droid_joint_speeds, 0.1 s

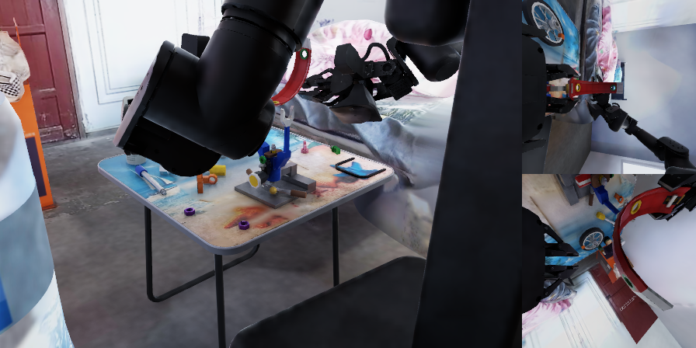R joints -1 -57 59 -126 1 28 -36, 396 -143 201, 93 29 -22, 34 -54 77, 17. L joints 4 37 -26 -95 28 -11 -62, 341 57 221, 5 -100 -6, -100 -5 0, 41. Camera -349 657 461, 69 -61 -40, -66 -75 0

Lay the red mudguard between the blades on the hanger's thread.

[0.00, 0.00, 0.00, 0.00, 0.00, 0.00, 0.00, 0.83, -0.03, -0.11, -0.03, 0.27, -0.07, -0.17, -0.09, 1.00]
